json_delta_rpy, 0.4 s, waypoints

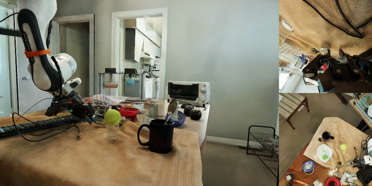R 531 333 32, 65 -18 -74, -16 92 -36, 36. Camera 168 -389 252, 67 74 -10, 74 -67 4

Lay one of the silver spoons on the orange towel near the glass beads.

{"arm": {"position": {"x": -7.8, "y": -8.6, "z": 43.8}, "rotation": {"roll": 0.2, "pitch": 1.5, "yaw": 1.0}}}
